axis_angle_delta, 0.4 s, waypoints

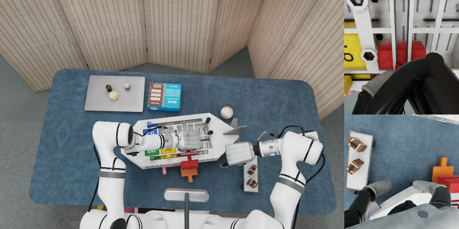R 261 -199 199, -18 6 -98, -15 98 9, 34, tips 3 96 124, -7 127 146, -14 80 85, -30 80 74, -46 82 67. L 338 -22 151, -17 -3 -98, 15 -99 0, 17, tips 7 98 119, 27 115 142, 22 86 74, 40 82 70, 57 84 61. Camera -16 50 1337, 40 0 -92, 3 -100 1

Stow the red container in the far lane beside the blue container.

right position: 0.0 0.0 0.0; rotation: 0.18 -0.97 0.17 0.1; gripper: 4.0; index: 0.0 0.0 0.0
left position: 1.5 0.3 0.0; rotation: 0.19 -0.93 0.31 0.5; gripper: 0.0; thumb: 0.0 0.0 0.0; index: 0.0 0.0 0.0; ring: 0.0 0.0 0.0; little: 0.0 0.0 0.0
